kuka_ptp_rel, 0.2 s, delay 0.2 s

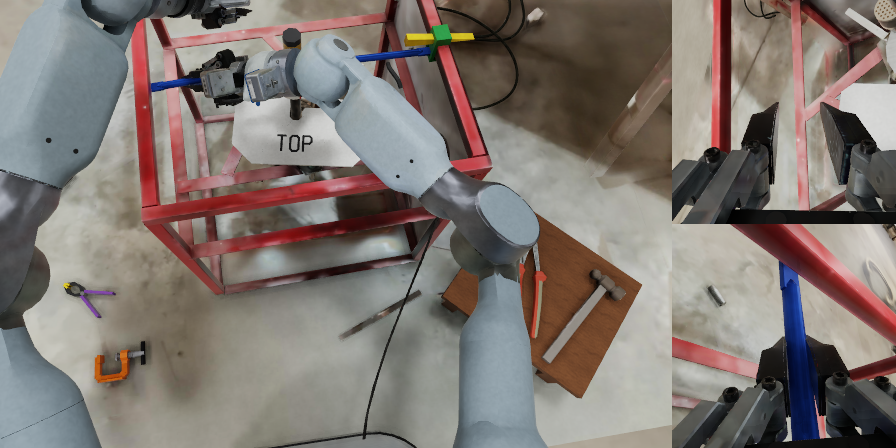R joints 20 74 -46 52 20 9 -43, 732 136 566, 36 82 -45, 70 8 71, 13. L joints -41 -74 60 -40 -26 10 58, 802 7 672, 53 -50 -68, -79 -1 -61, 27. Camera 170 -26 1297, 32 -9 -94, -14 -99 5

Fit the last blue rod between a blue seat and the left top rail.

R: PTP_REL {A1 -0.58, A2 -0.35, A3 0.33, A4 0.50, A5 0.16, A6 0.12, A7 0.85}
R: GRIP(0.0)
L: GRIP(28.1)
